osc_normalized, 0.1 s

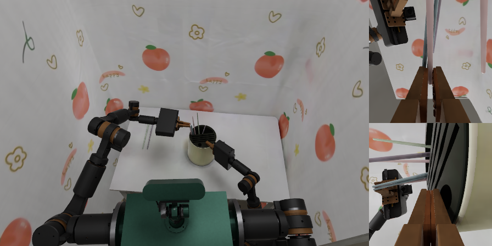R 421 -152 206, 74 65 -16, -12 -11 -99, 0. L 483 -49 289, -17 -98 -1, 98 -17 8, 3. Camera -144 -33 1207, 57 0 -82, -2 -100 -2

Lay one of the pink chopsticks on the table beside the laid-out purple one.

[0.000, 0.000, 0.000, 0.000, 0.000, 0.000, 1.00, 0.001, 0.000, 0.006, 0.000, 0.000, 0.000, 1.00]
